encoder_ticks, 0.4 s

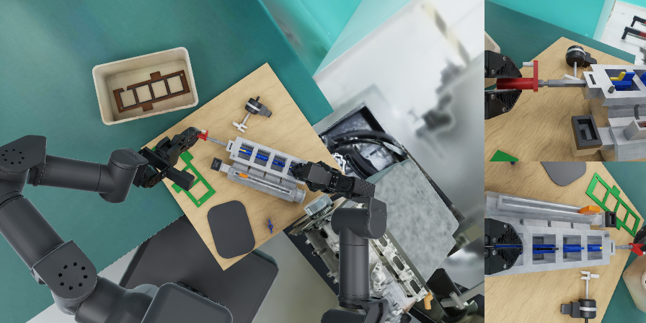R joints -38 -32 43 -80 7 14 78, 474 -85 121, -11 58 -81, 98 18 0, 4. L joints -63 71 -110 -127 14 40 19, 414 237 97, 71 -22 -66, -70 -12 -71, 16. Camera 356 33 1532, 4 3 -100, 50 -87 0
1611,1680,2537,1137,2122,2211,2933,4,1335,2861,794,607,2210,2505,2265,16

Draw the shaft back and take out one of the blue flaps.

1602,1643,2512,1000,2107,2325,2981,0,1335,2861,793,607,2210,2505,2265,0
